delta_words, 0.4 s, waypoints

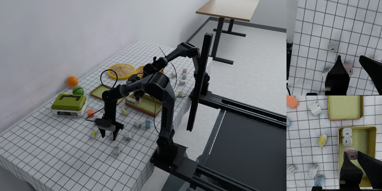R -22 793 1011, -26 95 15, 53 1 85, 29. L -166 802 702, -9 95 -29, -95 0 30, 54. Camera 875, 0 61 79, 100 -1 0

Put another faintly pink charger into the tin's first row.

R down 32 away 1 tipaway 1 tipleft 1 close 12 L right 4 down 4 away 21 cw 34 open 1
